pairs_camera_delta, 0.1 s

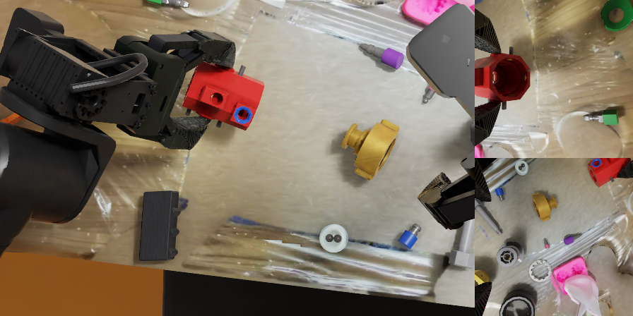R 221 -14 711, 8 -11 99, 76 -64 -13, 95. L -17 -70 877, 53 -1 85, 38 -89 -25, 62. Camera 901, -25 -8 -96

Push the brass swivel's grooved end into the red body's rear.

R: position x=+0 y=+0 z=+0 | L: position x=+0 y=-8 z=+4 rotation rx=-6.4 ry=+3.7 rz=-4.2 grip=-41
